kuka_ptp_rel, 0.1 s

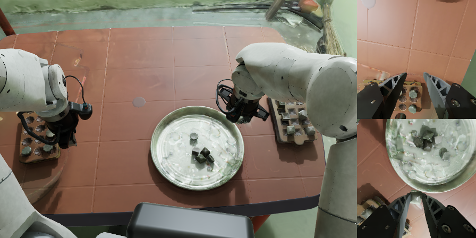R joints -148 88 109 -78 35 -25 37, 496 -112 90, 6 -1 -100, 45 89 2, 24. L joints 128 65 -78 -104 -80 7 -32, 362 360 92, 0 1 -100, -94 -35 0, 39. Camera 5 2 856, 51 7 -85, 14 -99 0

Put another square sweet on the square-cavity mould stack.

R: PTP_REL {A1 -0.92, A2 -1.85, A3 -0.98, A4 1.93, A5 2.95, A6 2.34, A7 0.93}
R: GRIP(0.0)
L: PTP_REL {A1 1.20, A2 2.10, A3 -3.72, A4 -0.10, A5 -3.30, A6 2.69, A7 0.94}
L: GRIP(40.4)
